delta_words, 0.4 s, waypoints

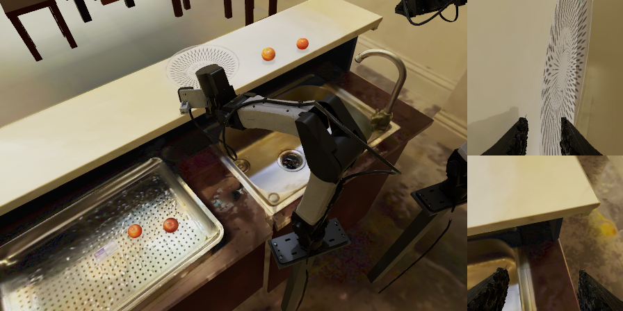R 490 449 918, -28 59 76, 94 0 34, 52. L -102 558 726, -24 34 91, -7 -94 33, 25. Camera 814, -5 77 63, 100 6 0

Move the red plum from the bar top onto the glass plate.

R close 1 L right 29 down 29 near 63 tipnear 9 tipright 10 open 1
